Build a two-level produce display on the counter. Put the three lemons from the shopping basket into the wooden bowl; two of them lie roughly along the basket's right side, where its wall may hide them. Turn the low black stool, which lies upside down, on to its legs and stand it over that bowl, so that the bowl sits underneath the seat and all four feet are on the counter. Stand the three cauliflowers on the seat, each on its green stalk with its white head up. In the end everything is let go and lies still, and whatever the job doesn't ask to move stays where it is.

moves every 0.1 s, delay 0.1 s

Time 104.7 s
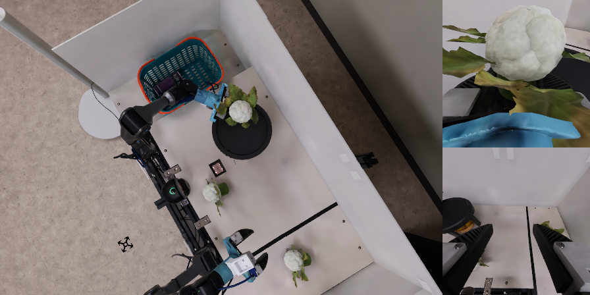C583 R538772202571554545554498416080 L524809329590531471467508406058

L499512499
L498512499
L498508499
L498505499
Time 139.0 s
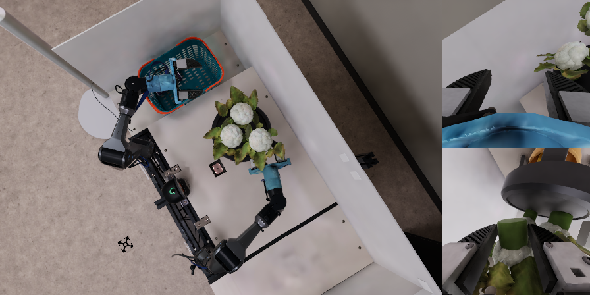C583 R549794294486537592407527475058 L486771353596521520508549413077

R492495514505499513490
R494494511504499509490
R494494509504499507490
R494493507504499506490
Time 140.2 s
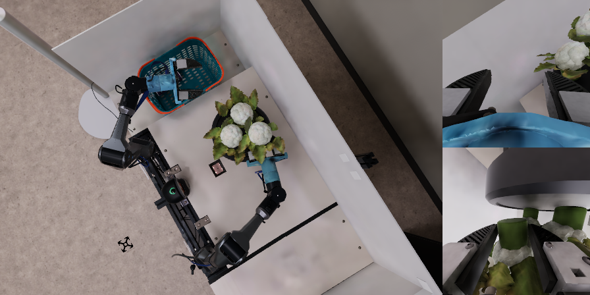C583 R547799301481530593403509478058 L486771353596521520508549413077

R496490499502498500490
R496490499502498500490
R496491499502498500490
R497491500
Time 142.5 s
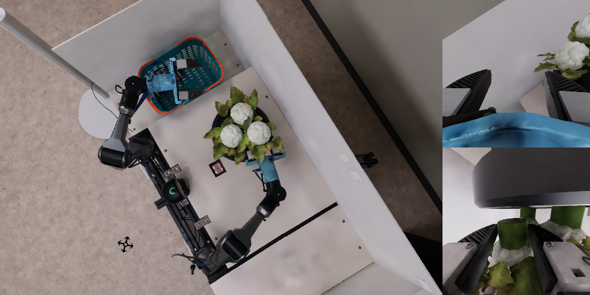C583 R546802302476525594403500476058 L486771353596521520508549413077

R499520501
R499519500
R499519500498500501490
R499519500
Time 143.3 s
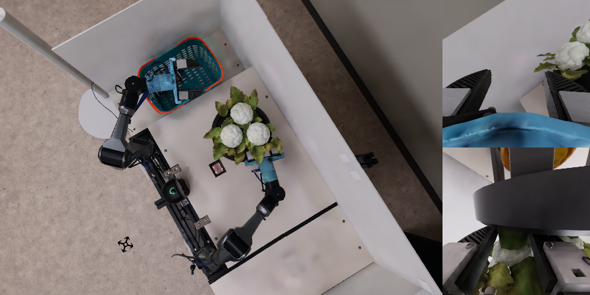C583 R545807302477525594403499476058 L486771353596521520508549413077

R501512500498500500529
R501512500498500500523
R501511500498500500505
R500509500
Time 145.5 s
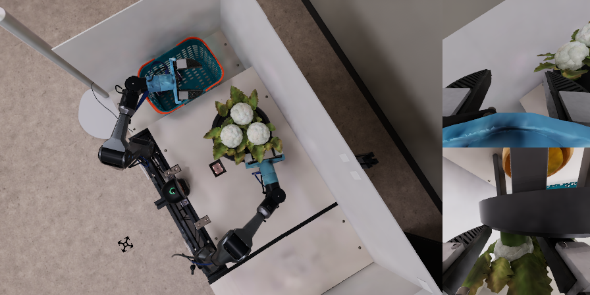C583 R547808298477528593403498477085 L486771353596521520508549413077

R506472465
R504469461503499499500
R503468458503500498500
R502470461502500498500
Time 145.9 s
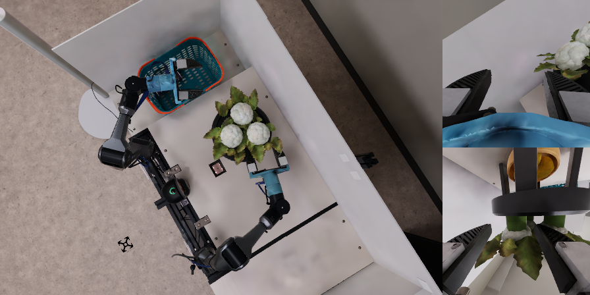C583 R551804286479528594402498479085 L486771353596521520508549413077

R504463458502504497500
R506455455502508496500
R502443466503506496500
R499436480503503497500
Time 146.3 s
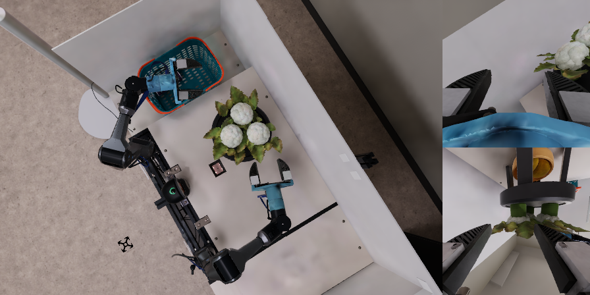C583 R554793273488529595401500487085 L486771353596521520508549413077

R495451491502500498500
R494468494502498499500
R494481495502498499500
R495486496502498498500
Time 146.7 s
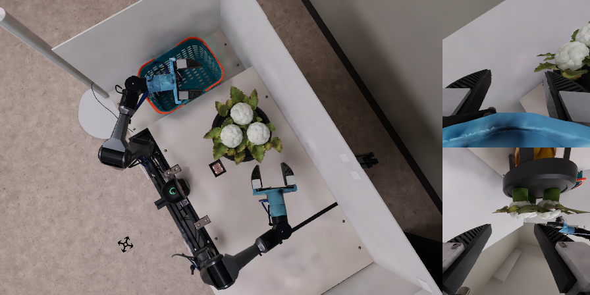C583 R555785272489529595401500489085 L486771353596521520508549413077

R495486496502498498500
R495486496502498498500
R496488497502498498500
R497491498
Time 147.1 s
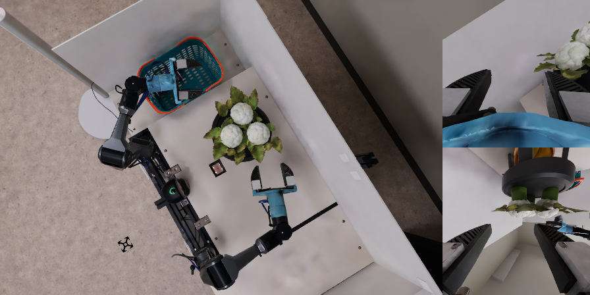C583 R554782271488528595401501487085 L486771353596521520508549413077

R499495499
R500498500
hold
hold
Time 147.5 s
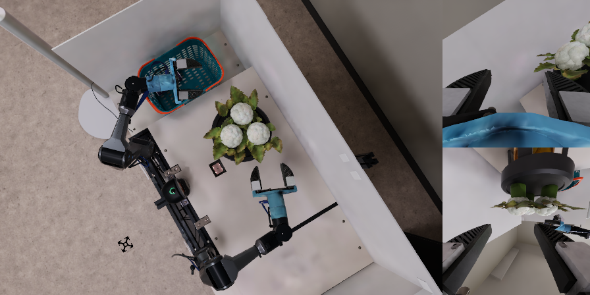C583 R553781271488527595401502487085 L486771353596521520508549413077

hold
hold
hold
hold
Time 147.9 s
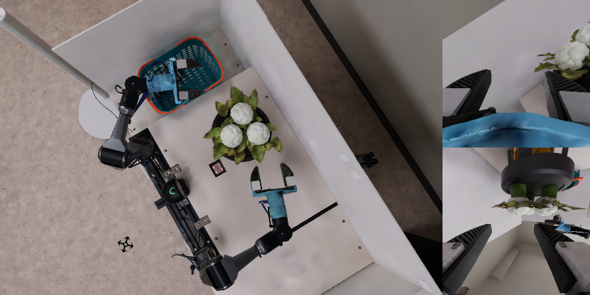C583 R553781271488527595401502487085 L486771353596521520508549413077

hold
hold
hold
hold
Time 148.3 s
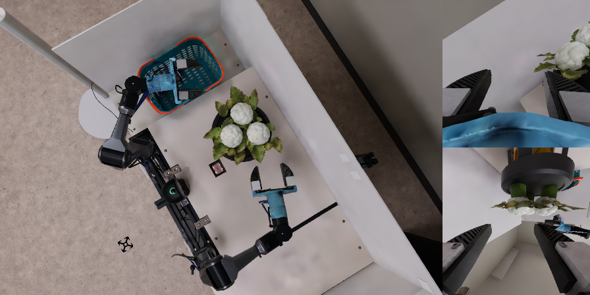C583 R553781271488527595401502487085 L486771353596521520508549413077

hold
hold
hold
hold
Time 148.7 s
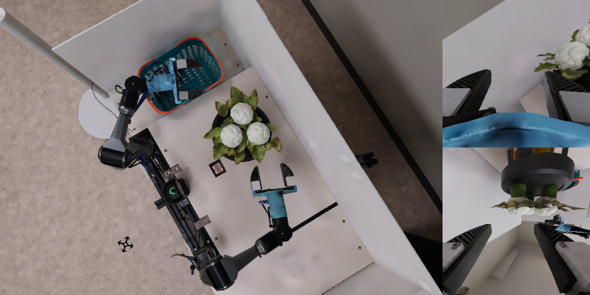C583 R553781271488527595401502487085 L486771353596521520508549413077

done
